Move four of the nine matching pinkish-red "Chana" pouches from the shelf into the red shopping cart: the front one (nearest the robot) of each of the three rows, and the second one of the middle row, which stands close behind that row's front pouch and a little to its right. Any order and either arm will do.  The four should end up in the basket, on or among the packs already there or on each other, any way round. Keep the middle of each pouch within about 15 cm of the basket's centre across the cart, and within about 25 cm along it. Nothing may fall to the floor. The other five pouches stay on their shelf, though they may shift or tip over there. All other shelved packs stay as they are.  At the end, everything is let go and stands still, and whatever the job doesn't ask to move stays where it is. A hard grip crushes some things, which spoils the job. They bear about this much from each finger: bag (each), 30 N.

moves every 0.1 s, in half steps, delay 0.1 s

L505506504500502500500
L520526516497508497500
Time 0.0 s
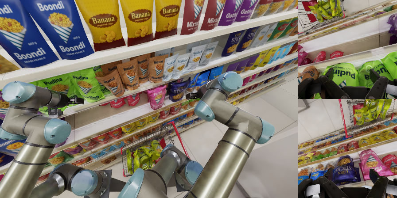C551 R569642363497588548400500494087 L386638353498586551400503492087

L545556533493518494500
L570588547490528491500
L589614552489538489500
L604636550488546484500
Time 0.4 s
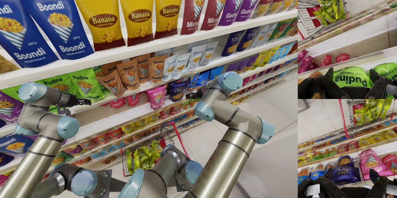C551 R569642363497588548400500494087 L397652360510588546401508507087

L615656543487550480500
L620668525488554478500
L622674503489558474500
L620672480492560469500
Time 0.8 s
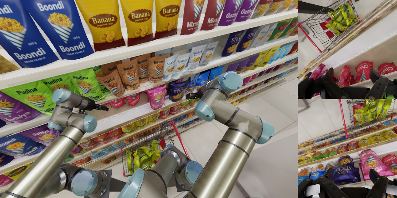C551 R569642363497588548400500494087 L418681365535588531410523538087

L614664455495560465500
L605648430498558462500
L594626408501556459500
L580602392504550455500
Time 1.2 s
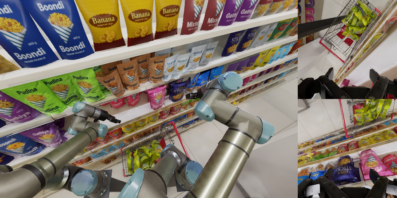C551 R569642363497588548400500494087 L436706356560579513434540564087

L567576382506546456500
L554552376508540457500
L542528379509534459500
L530510386511528461500
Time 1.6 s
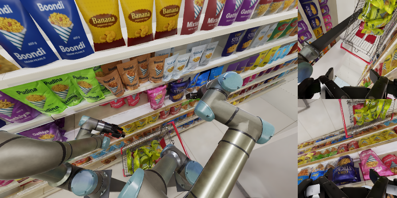C551 R569642363497588548400500494087 L449720332583556494472551581087

L521496402510522465500
L515490419508516471500
L509488440504512478500
L505490462504506487500
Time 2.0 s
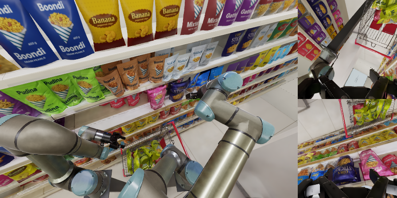C551 R569642363497588548400500494087 L452719318590541487490550586087

L502494484502504494500
L499500496
hold
hold
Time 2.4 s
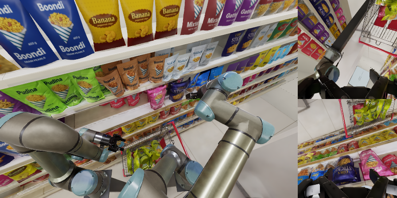C551 R569642363497588548400500494087 L452718314592537485494550587087

hold
hold
L499498510502498501500
L497498534506492502500
L492498573512486503500
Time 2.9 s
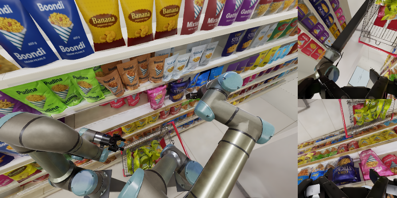C551 R569642363497588548400500494087 L452718316592538487492548587087

L485500612515478504500
L474496644520472503500
L459494669524464505500
L441488687528458504500
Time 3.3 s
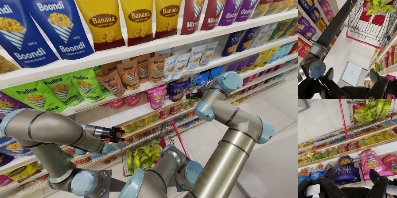C551 R569642363497588548400500494087 L448717340591540507477537590087

L424482695529454502500
L407476698531450500500
L390470691532448497500
L377464677533448495500
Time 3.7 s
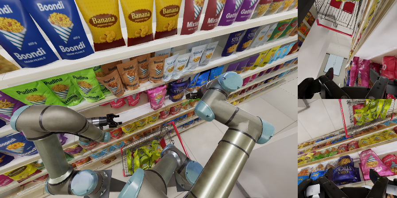C551 R569642363497588548400500494087 L432713376583536542449519584087

L367462656532450490500
L365460632532454490500
L371462605532458488500
L382464581528464489500
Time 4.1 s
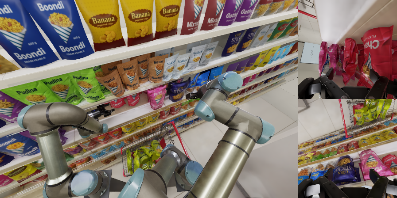C551 R569642363497588548400500494087 L408705402568519571427507568087

L398470559524470490500
L423478538517478492500
L453488520512488495500
L479496509505496497500
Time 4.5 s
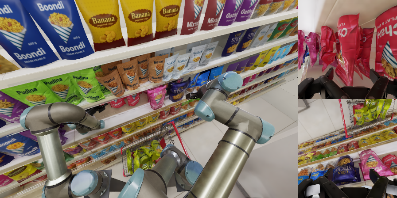C551 R569642363497588548400500494087 L394701410557507582418504557087

L495500503
hold
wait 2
L533504538500506500500
L599504605500520500500
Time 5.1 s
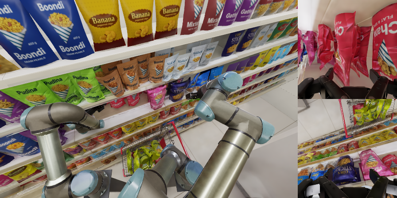C551 R569642363497588548400500494087 L393700411557505582418504557087

L632500631500526500500
L589500581500518500500
L527502522
hold
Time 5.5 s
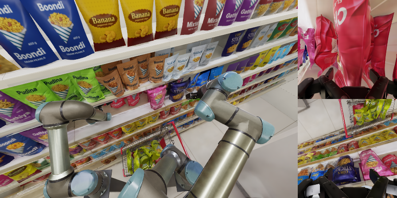C551 R569642363497588548400500494087 L410700428566505575425503566087

hold
hold
hold
L503500503500500500480
L505500505500500500480
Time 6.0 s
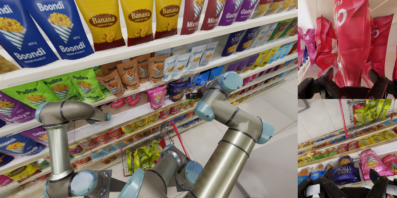C551 R569642363497588548400500494087 L409701428566505575425504566087

L508500508500500500481
L505500505
L503500503500500500460
L502500501500500500460
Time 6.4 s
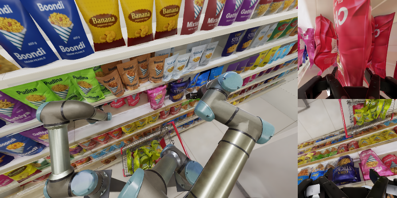C551 R569642363497588548400500494087 L410701429566505575425503566067

L502500501500500500460
L502500501500500500460
L500500500500500500460
L500500500500500500460
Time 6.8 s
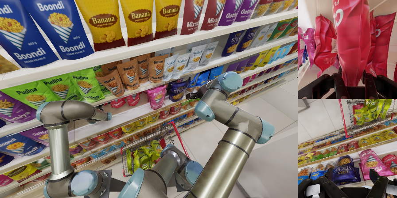C551 R569642363497588548400500494087 L410701429566505575425503566043

L500500500500500500460
hold
L500486500504500495490
L500472500508500492490
L500474500508500494490
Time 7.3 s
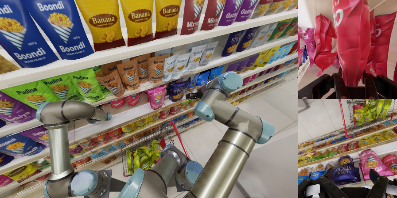C551 R569642363497588548400500494087 L410698429566502575425504566043

L500488500
hold
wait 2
L502498494497498497490
L507500477487494488490
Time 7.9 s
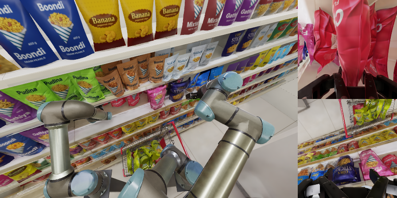C551 R569642363497588548400500494087 L411697429566500575425504566043

L513500454471490477490
L516502428457486467490
L514504404449482461490
L512508385444478457490
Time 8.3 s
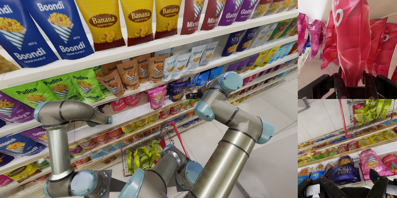C551 R569642363497588548400500494087 L413698418560507579423532555043

L505510371442474455490
L497510364446472456490
L488512364451472459490
L485510377458474465490
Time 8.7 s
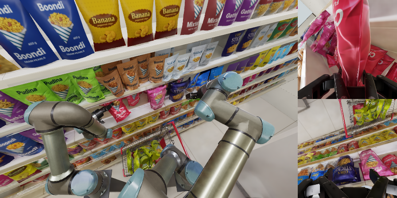C551 R569642363497588548400500494087 L413701393550521584431568525043

L485508400466480474490
L489504437480486484490
L495502472491494493490
L500500494
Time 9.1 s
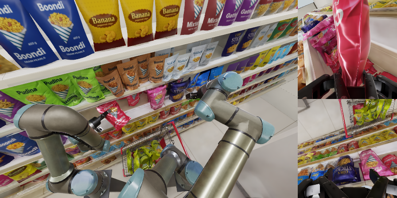C551 R569642363497588548400500494087 L411702380545528585438578506043

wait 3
L515506498499504498490
L558524493492512492490
L619550484482524484490
L676574466470536481490
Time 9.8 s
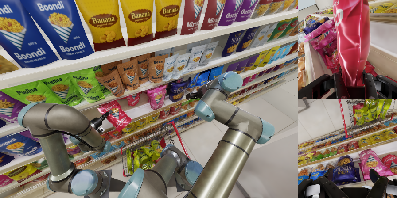C551 R569642363497588548400500494087 L420705378552530580442581507043

L712590439460544478490
L730600407454548479490
L728606377451548482490
L709604355449548488490
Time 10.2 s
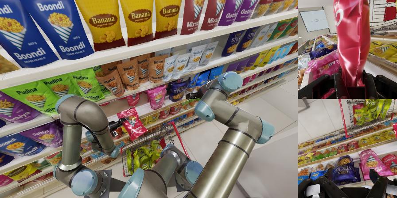C551 R569642363497588548400500494087 L460723363576540552454589498043

L679596345452544495490
L640582350457538498490
L600566374468530501490
L556542418479518502490
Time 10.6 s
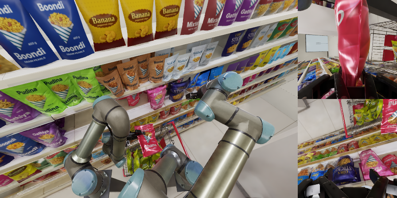C551 R569642363497588548400500494087 L488738337586548519454588485043

L525518463491508502490
L507504491
hold
hold
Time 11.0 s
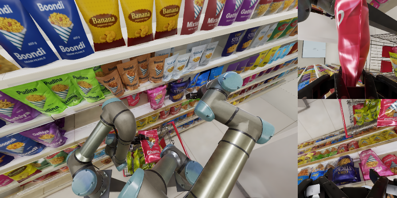C551 R569642363497588548400500494087 L491741332586549514453587483043

hold
L503508503
L515530515
L531560531501500504490
L547594548502500507490
L558622560504498509490
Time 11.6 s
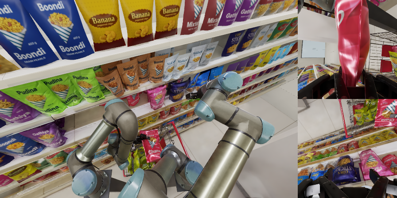C551 R569642363497588548400500494087 L496750337585551514451586484043

L566648567504498507490
L568672567504498509490
L566692567506500510490
L559708562505500512490
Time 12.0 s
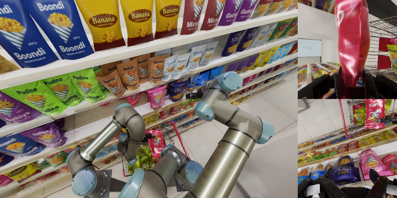C551 R569642363497588548400500494087 L507775348582554516448584485043

L551716556505500512490
L541718547504500514490
L531716538504500514490
L519708528505500512490
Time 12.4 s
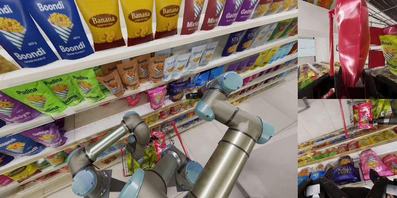C551 R569642363497588548400500494087 L516814358578560518441580488043

L507694519505500512490
L500676508506500510490
L493650502504500509490
L490624499502502507490
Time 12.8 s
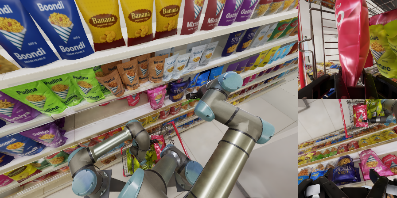C551 R569642363497588548400500494087 L517852361573565521435576491043

L490590499500502506490
L492556498
L496524499
L496510499
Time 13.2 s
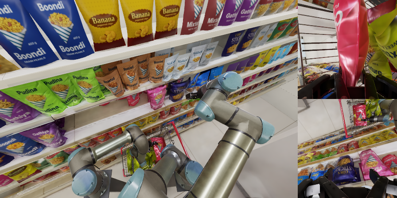C551 R569642363497588548400500494087 L516863361572567520434574491042

L498504499
hold
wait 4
L498500499502500501540
L500500500502500501540
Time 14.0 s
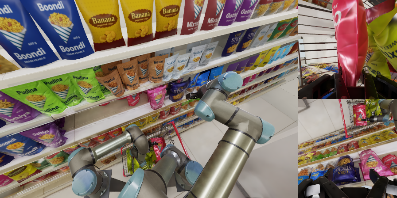C551 R569642363497588548400500494087 L516864361572567520433574491042

L500498500500500500540
L500498500500500500537
L475468493500500500524
L452440486500500500511
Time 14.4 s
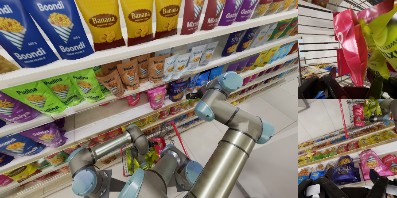C551 R569642363497588548400500494087 L515864360571567520433574491081

L433408481
L435400482
L457384490
L484378498
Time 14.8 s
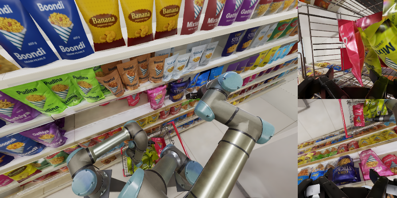C551 R569642363497588548400500494087 L503846357571567520433573491087

L503418503
L504464501
hold
hold
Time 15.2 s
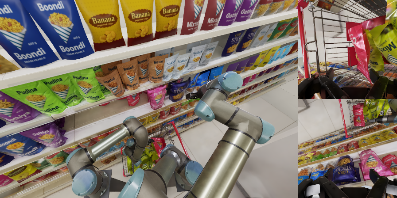C551 R569642363497588548400500494087 L503836357571567520433574491087

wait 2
L500486506504500499500
L501446519511506497500
L498388537522512496500
L492328550531518494500
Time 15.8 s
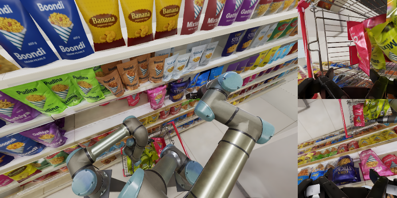C551 R569642363497588548400500494087 L503828360573565522434575498087

L479286554540522492500
L461256549548526493500
L442242538554526494500
L426240519557524497500
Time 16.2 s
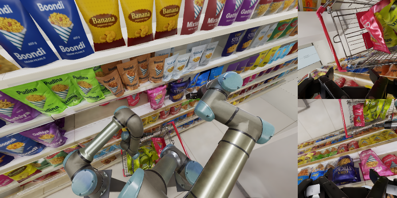C551 R569642363497588548400500494087 L498792367578557526438575524087

L417254499557522497500
L416282482552520498500
L420318473546516500500
L435362471537512502500
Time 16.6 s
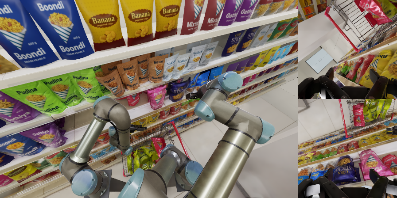C551 R569642363497588548400500494087 L483750367583545533444561556087

L458414480525506501500
L484464491511502499500
L496490499
hold
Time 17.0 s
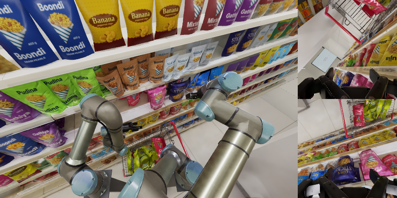C551 R569642363497588548400500494087 L476735364584541536446553566087

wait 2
L486484535513496499500
L443444623540480499500
L376388721574462502500
L397408673558468502500
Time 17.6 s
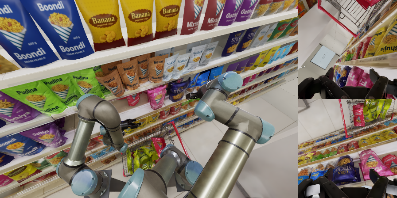C551 R569642363497588548400500494087 L467726383579531552439538570087

L360388673562464507500
L340378656561460511500
L354392635555466511500
L413434567531480509500
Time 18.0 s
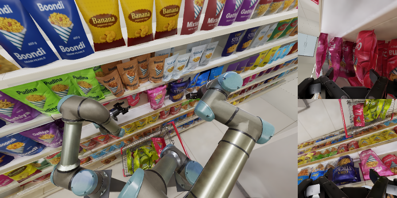C551 R569642363497588548400500494087 L443708410565512575424511564087

L469476522512494503500
L476482518508494502500
hold
hold
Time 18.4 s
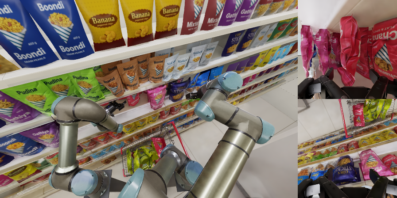C551 R569642363497588548400500494087 L436702415560507580420503560087

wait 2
L518500524
L562502576
L604500619
L601502607
L555500555
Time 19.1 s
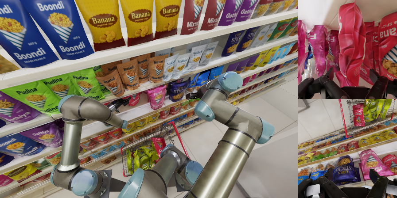C551 R569642363497588548400500494087 L450702432560507580420503560087

L515502515
L499502502
hold
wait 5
L501500502500500500481
